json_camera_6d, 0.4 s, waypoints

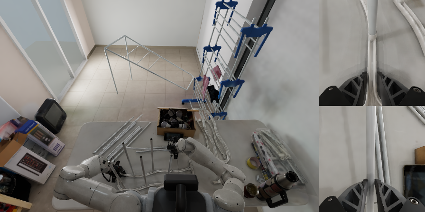R 88 352 1178, -38 40 83, 0 -90 44, 11. L -264 520 1126, 53 60 61, -6 74 -67, 14. Camera 1196, 1 -68 -74
{"right": {"position": [0.088, 0.352, 1.178], "rotation": [-0.923, -0.164, -0.347, -0.004, -0.900, 0.436], "gripper": 0.011}, "left": {"position": [-0.264, 0.520, 1.126], "rotation": [0.849, -0.318, -0.422, -0.059, 0.736, -0.674], "gripper": 0.014}}

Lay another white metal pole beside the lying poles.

{"right": {"position": [0.085, 0.354, 1.203], "rotation": [-0.971, -0.058, -0.233, -0.043, -0.914, 0.404], "gripper": 0.000}, "left": {"position": [-0.264, 0.520, 1.126], "rotation": [0.848, -0.320, -0.422, -0.058, 0.736, -0.674], "gripper": 0.000}}
